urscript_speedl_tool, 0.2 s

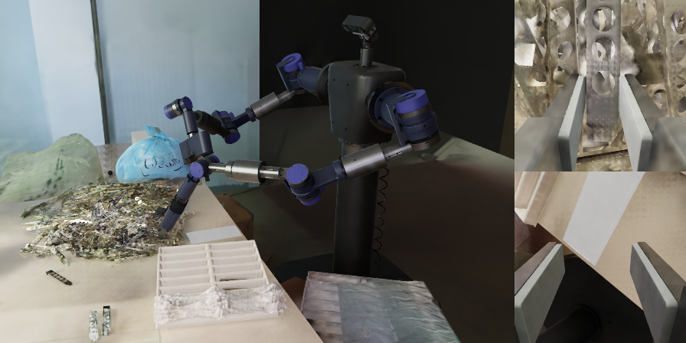R -205 704 1837, 23 83 -50, -66 52 55, 38. L -341 848 1680, -47 86 21, 14 -16 98, 19. Camera 879, 0 34 94, 100 0 0

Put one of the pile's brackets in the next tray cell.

speedl(in_tool([0.000, 0.000, 0.000, 0.00, 0.00, 0.00]), a=5) # right
rq_move(151) # right
speedl(in_tool([0.010, -0.001, -0.020, 0.00, 0.00, 0.00]), a=5) # left
rq_move(213) # left
